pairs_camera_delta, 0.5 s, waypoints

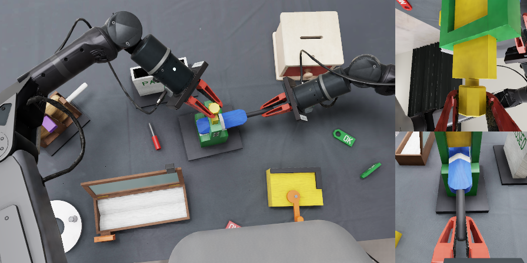R 168 -52 840, -77 33 54, -23 -94 25, 12. L 34 -48 708, 72 56 40, 53 -83 19, 22. Camera 921, 0 -22 -98

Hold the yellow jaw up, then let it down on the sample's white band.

R: position x=-11 y=+3 z=+2 rotation rx=-0.1 ry=+0.3 rz=+0.0 grip=-12 | L: position x=+0 y=+0 z=+0 grip=-6
